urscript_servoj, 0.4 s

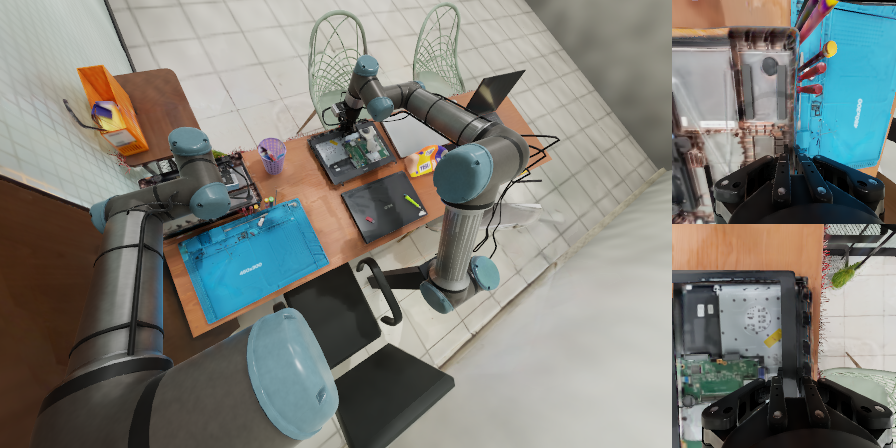R joints 88 -45 70 -114 -90 86, 756 -285 38, -1 0 -100, 100 4 -1, 24. L joints -90 -114 -97 -69 102 -90, 562 328 79, -17 21 -96, -98 -2 17, 10. Camera 252 203 822, 16 -32 -94, -44 -87 22
servoj([1.5441, -0.7933, 1.2172, -1.9855, -1.5713, 1.5082]) # right
rq_move(185) # right
servoj([-1.5642, -1.9847, -1.6967, -1.2025, 1.7824, -1.5771]) # left
rq_move(226) # left

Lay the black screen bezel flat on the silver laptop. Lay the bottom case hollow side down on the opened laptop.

servoj([1.5436, -0.7925, 1.2127, -1.9819, -1.5713, 1.5076]) # right
rq_move(255) # right
servoj([-1.5656, -1.9847, -1.6860, -1.2143, 1.7821, -1.5787]) # left
rq_move(254) # left
